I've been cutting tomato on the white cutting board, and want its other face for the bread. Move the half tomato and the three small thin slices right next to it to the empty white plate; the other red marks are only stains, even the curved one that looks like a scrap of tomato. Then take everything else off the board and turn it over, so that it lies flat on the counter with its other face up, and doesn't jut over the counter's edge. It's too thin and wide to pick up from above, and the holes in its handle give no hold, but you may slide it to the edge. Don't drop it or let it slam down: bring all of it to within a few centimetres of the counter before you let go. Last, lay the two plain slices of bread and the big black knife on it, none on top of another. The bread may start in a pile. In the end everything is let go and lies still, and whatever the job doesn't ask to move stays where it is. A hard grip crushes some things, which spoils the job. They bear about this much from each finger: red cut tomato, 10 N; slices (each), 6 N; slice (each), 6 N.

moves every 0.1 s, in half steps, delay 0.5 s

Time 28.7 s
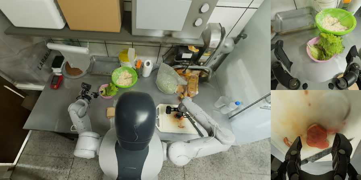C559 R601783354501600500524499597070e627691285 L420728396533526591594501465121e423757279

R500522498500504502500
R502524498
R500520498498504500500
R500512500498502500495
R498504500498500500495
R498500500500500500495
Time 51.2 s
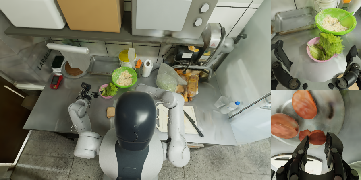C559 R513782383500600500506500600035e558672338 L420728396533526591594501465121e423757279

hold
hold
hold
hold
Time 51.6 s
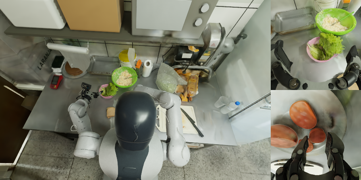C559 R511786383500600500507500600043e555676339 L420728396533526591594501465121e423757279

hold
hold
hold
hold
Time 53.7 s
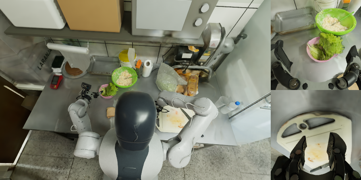C559 R560775362501600500544499590048e600661317 L420728396533526591594501465121e423757279

R614506449501530506500
R614508451502530504500
R614508455504532504500
R607510460505530506500e492446455
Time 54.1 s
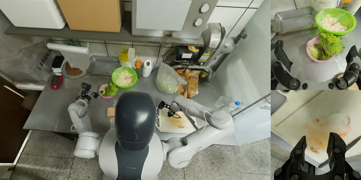C559 R585775351502600500561499579048e617666297 L420728396533526591594501465121e423757279

R636504451502532500500e480402482
R640506447499528492500
R612514453499522494500
R569516467498514498500
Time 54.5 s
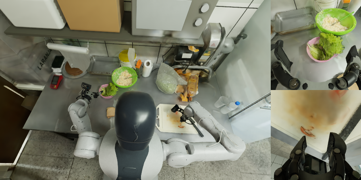C559 R610776339501600498575500566048e628679273 L420728396533526591594501465121e423757279

R541514482498508498500
R514510495
R502508496
hold
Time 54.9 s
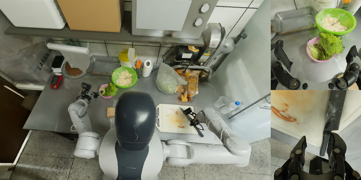C559 R632779331499600501587500550048e626670267 L420728396533526591594501465121e423757279

Re499494506
Re499494506
hold
hold
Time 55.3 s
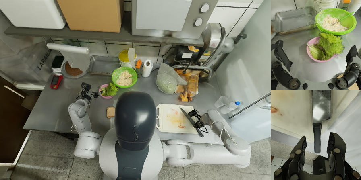C559 R639781328500600500589500545048e626669267 L420728396533526591594501465121e423757279

hold
R502504500
R506508495500502500500
R506522495
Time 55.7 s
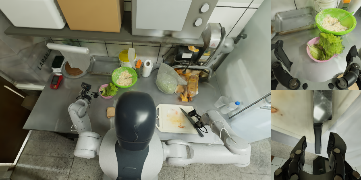C559 R639781328500600500589500545048e626669268 L420728396533526591594501465121e423757279

R503534494
R498530496
R496518498
R496508500500502502460
R498504500500502502460
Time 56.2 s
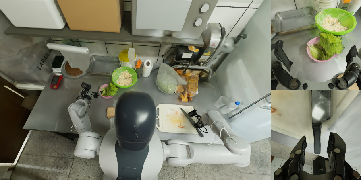C559 R640782327501600500589499545048e626670268 L420728396533526591594501465121e423757279

R498502502500500500465
R498502500500500500481
R498502500500500500481
R498502500500500500481
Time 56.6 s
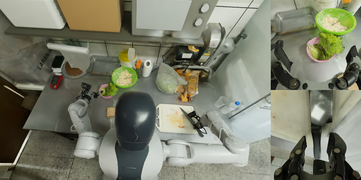C559 R640787327500600500590500544041e627673268 L420728396533526591594501465121e423757279

R498488500
R498474500
R502462502
R504460502e486458505
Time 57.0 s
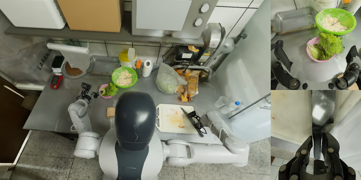C559 R640787327500600500590500544020e627673268 L420728396533526591594501465121e423757279

R504474500e490470505
R506490499
hold
hold
R510498501500508500490
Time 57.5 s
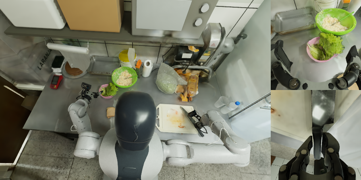C559 R639782327499600500590501544020e626670268 L420728396533526591594501465121e423757279

R520498500500518500490
R540502500500538500490
R554504499500554500490
R560514500500556498490
R556524501500552500490e509532511
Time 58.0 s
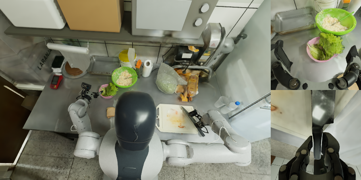C559 R640780327500600500590500543020e625667269 L420728396533526591594501465121e423757279

R534536501502534502490e509534511
R522544496500518498490
R506534497500508500490
R500520500
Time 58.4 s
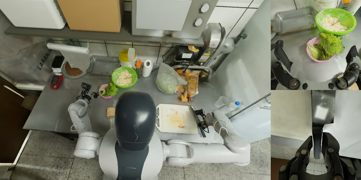C559 R648781327500600499599500515020e626670269 L420728396533526591594501465121e423757279

R502506502500500500514
R500502500500500500511
R502500500500500500509
hold
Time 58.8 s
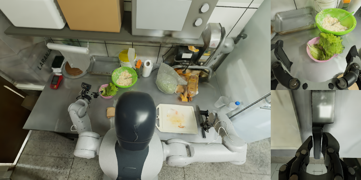C559 R655787327500600500600500493020e627676270 L420728396533526591594501465121e423757279

hold
hold
hold
R500486500
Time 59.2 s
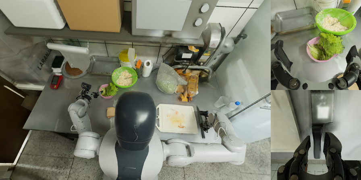C559 R654789327500600500600500492030e628678270 L420728396533526591594501465121e423757279

R500474500
R485456507500488498500
R469448513500474498500
R438462524500452500500
R417478532500434498500
R395490538502426500540e488472523
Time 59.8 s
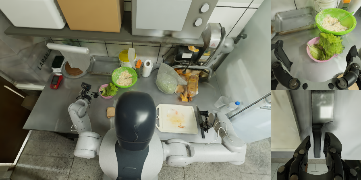C559 R654788326499600500600501492030e628677270 L420728396533526591594501465121e423757279

R391496538500424502540e491478531
R391500534498422500540
R391502536500422500540
R392506546500424502529
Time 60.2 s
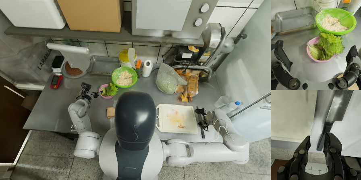C559 R646780330500600499598500518030e626670271 L420728396533526591594501465121e423757279

R395510554498424502514
R406514565498428502500
R416516570498432502500
R449518581498450500500
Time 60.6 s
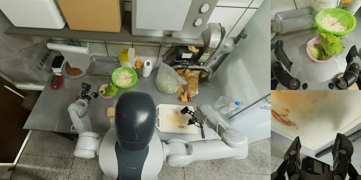C559 R625779338501600500574499567081e624667277 L420728396533526591594501465121e423757279

R474520589498468498500
R498522589500484496500
R505522580500492498500
R507518554
